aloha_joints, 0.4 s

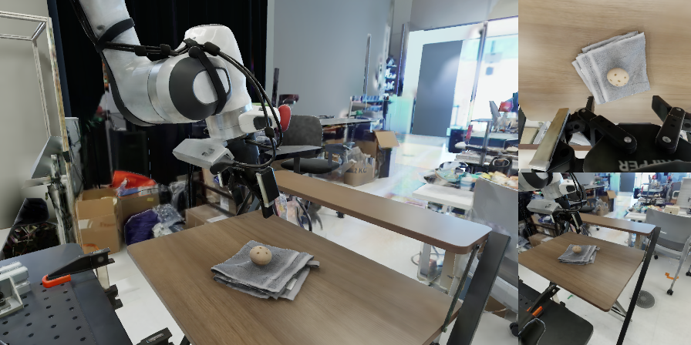R joints -3 28 6 -126 -16 170 13, 616 56 151, 27 2 -96, -8 100 0, 88. Camera 269 -426 379, 58 78 -24, 80 -60 0
[-0.044, 0.490, 0.101, -2.197, -0.279, 2.960, 0.228, 1.00]

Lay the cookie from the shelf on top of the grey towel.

[-0.043, 0.496, 0.099, -2.193, -0.279, 2.964, 0.224, 1.00]
